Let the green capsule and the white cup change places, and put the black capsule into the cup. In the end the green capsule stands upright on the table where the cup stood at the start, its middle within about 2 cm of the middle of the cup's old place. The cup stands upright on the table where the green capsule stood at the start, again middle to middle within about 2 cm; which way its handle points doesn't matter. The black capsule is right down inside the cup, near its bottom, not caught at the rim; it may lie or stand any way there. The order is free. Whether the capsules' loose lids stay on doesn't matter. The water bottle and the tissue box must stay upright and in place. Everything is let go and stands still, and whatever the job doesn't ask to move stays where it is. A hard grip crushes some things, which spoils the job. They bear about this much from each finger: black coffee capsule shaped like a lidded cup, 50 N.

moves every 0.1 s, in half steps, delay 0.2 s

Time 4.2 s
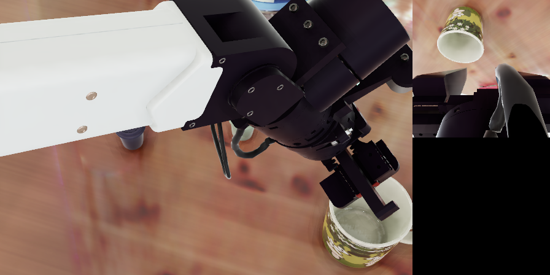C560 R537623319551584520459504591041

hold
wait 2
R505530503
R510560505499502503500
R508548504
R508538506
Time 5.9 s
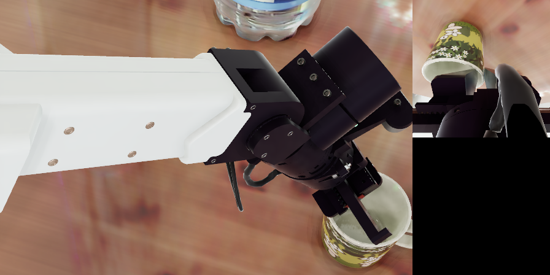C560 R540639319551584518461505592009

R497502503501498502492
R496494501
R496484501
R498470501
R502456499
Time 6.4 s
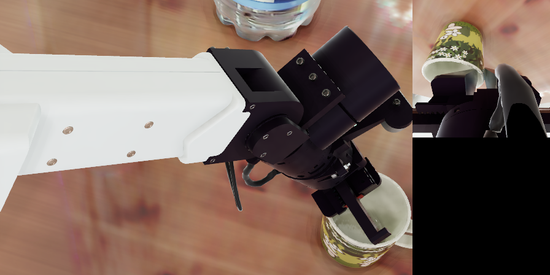C560 R540639319550585518460504592009

R509458501502500493492
R513466502501502491491
R513478500502502493491
R513480500502502493491
R513480500502502493491
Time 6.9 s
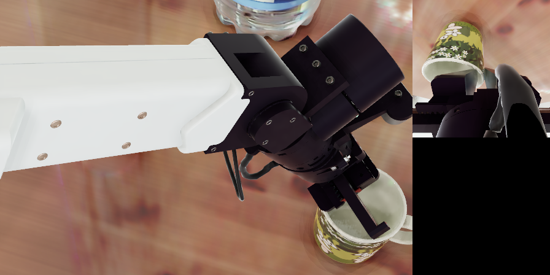C560 R538636320548586518459503591009

R513480500502500493491
R511482501502500493491
R508486499500500494491
R506492500
hold
hold
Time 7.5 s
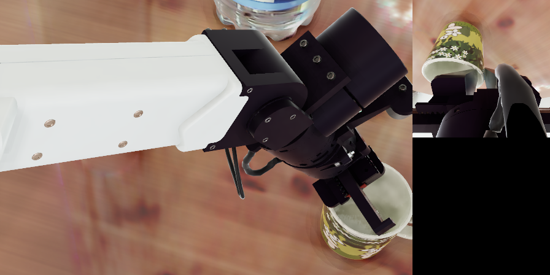C560 R539634320550585519460503592009

hold
hold
R495502529500488500491
R490500560500476500491
R488502565501474502491
R484506566501472504492
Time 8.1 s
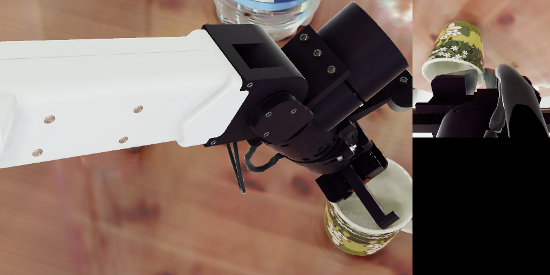C560 R540633322551584520457505590009

R489508567499470503491
R489506561499474503491
R483506564501472504491
R487508561501472504491
R488510559501474504491
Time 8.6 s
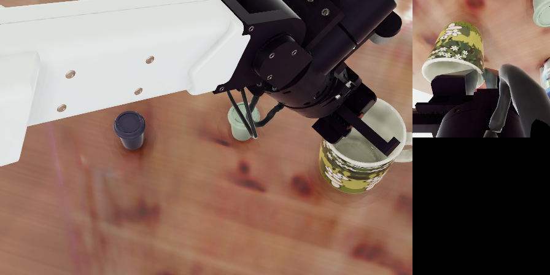C560 R538633337546584530440505580009

R485514551499478503491
R488516540499482503491
R490518533501484504491
R492516526501488504492
R493512517501492504492
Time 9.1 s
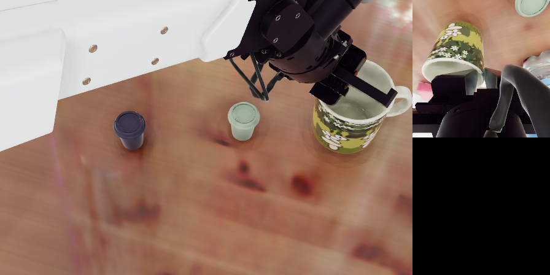C560 R536634349540584537426505567009

R493514511501494504491
R494518508
R496522508
R496522508
R495522510
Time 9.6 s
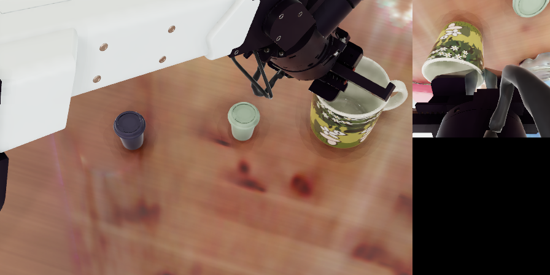C560 R536636352538584538424505564009

R495516510503496501492
R496512508503496501525
R496508506503496501525
R495508504501498504519
R490512501500498506500
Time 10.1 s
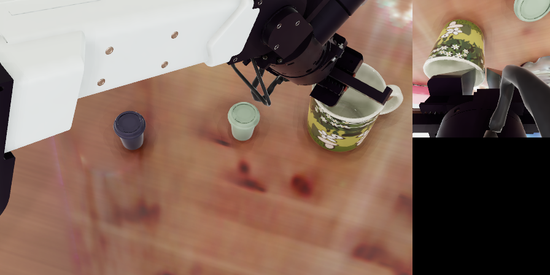C560 R536638353539584539423506564022

R489514499498498507500
R489516499498498507500
R491514499
R494508500
R498504501
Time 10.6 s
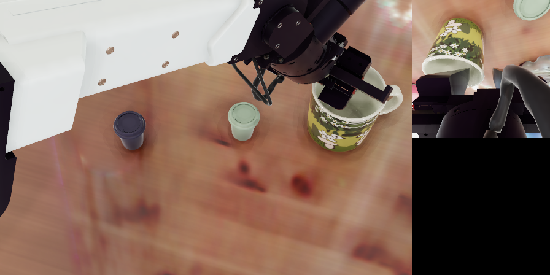C560 R536639353538584539422505563033

hold
hold
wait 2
R498476501
R498452501
R493448498499502503500
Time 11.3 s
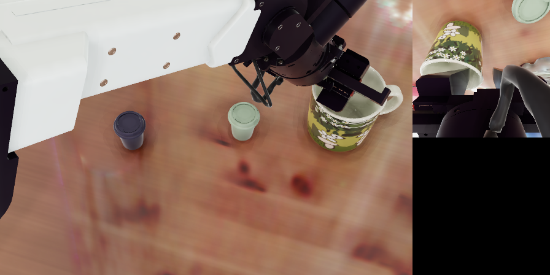C560 R536639353537584539422505563033

R487452494497504505500
R480470490494504508500
R476480485492506509500
R464496480489508510511
R454504477487510513511
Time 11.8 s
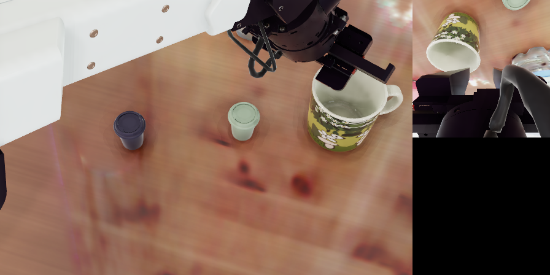C560 R533630352533587537422503563033

R448516475484512516520
R449522475484514516515
R456520477486512515508
R476508485492508507500
R480504485493508504500
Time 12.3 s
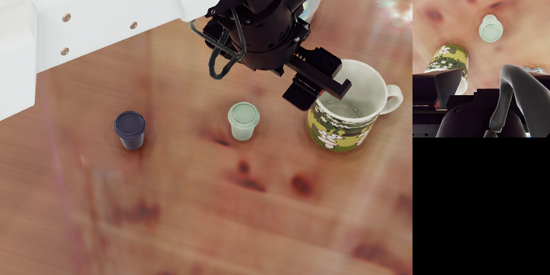C560 R521634348524594526426501568057

R480504485493508504500
R479506488494506506500
R484504489496506506500
R486502490495506504500
R488500489495504504500
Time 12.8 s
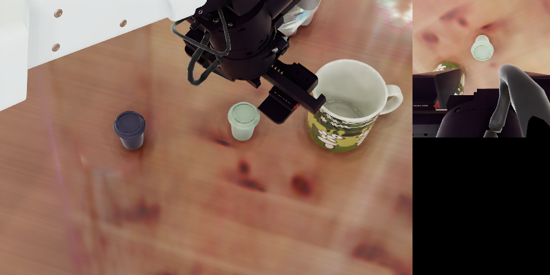C560 R516638346519596520429500570057

R489500491494504502500
R488502489494504502500
R489502491496504501500
R494496494
R501492496
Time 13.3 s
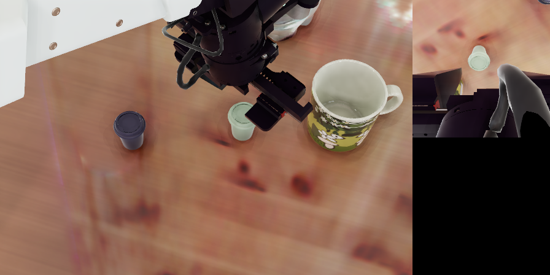C560 R513639344515598516430499572057

R503492497
R503492497
R503494497
R501494497
R501498497
hold
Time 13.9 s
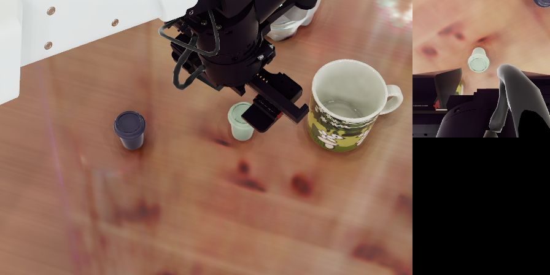C560 R512639344516598515431500572057

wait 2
R506524504
R509542508
R511550509
R509538508
R506522504
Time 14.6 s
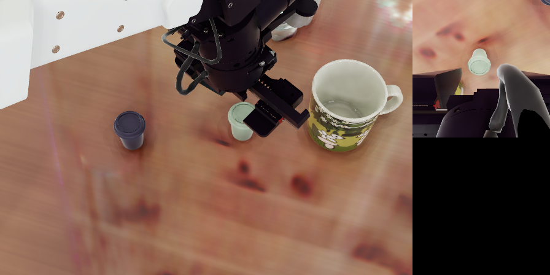C560 R513643344516598515431500573057

R503516503
R503512501500500500460
R500510500498500501460
R500508500498500501460
R500508500498500501465
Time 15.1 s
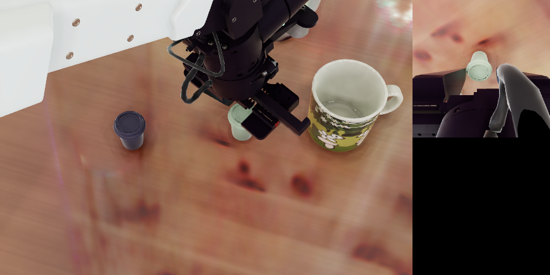C560 R514647345516597515431500573039

R498508501499500503465
R500508500499500503465
R497498499
R497488499
R497474499
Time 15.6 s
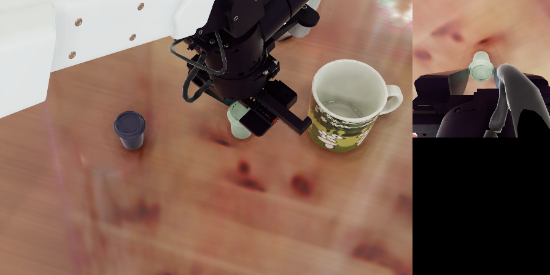C560 R514647345516598515431500573035

R500462500
R500472500
R498484501
R500492500
R500492500
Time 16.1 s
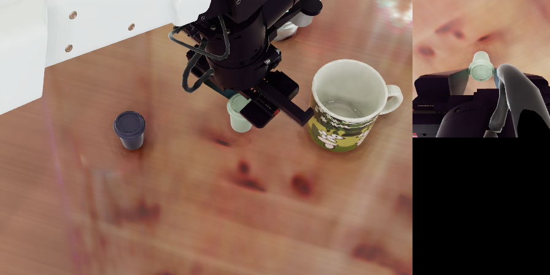C560 R514643345515598514431500573035

R500492500
R501490502
R501492502
R500496500
hold
hold
